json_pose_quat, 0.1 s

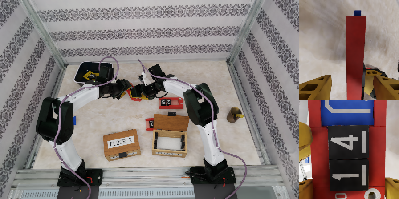R 399 49 85, 1 80 -60, 36 -56 -74, 70. L 428 102 111, 47 -50 -73, 33 -67 67, 44. Camera -167 -41 893, 56 2 -83, -1 -100 -3
{"right": {"position": [0.399, 0.049, 0.085], "rotation": [0.439, -0.879, -0.163, -0.085], "gripper": 0.070}, "left": {"position": [0.428, 0.102, 0.111], "rotation": [0.325, 0.897, 0.244, 0.172], "gripper": 0.044}}

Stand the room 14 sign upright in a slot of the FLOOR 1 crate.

{"right": {"rotation": [0.439, -0.879, -0.163, -0.086], "gripper": 0.059}, "left": {"position": [0.428, 0.102, 0.109], "rotation": [0.324, 0.898, 0.243, 0.171], "gripper": 0.040}}
